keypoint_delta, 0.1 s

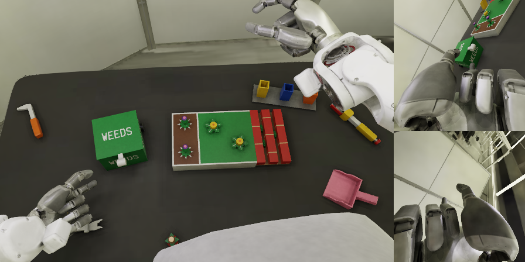R 113 418 452, -91 28 30, -36 -18 -92, 44, tips -52 -65 199, -50 -118 200, -28 -73 100, -8 -77 94, 10 -85 84. L -234 641 200, 69 14 71, -9 99 -10, 44, tips -52 67 196, -52 121 195, -28 77 99, -7 79 94, 11 86 83. Camera 766, 0 89 45, 100 0 0

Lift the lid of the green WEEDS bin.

R500500500499500496502501504i500500500 L510508508502495498501504497t500499500i500500500
